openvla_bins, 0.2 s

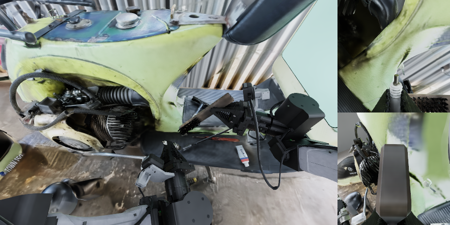R 143 -8 423, -92 -28 27, 38 -50 78, 11. L 0 101 416, -18 -76 62, 63 -57 -53, 11. Camera 553, 0 -61 -79

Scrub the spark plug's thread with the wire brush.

128 127 129 129 127 126 0 129 127 129 128 127 128 0
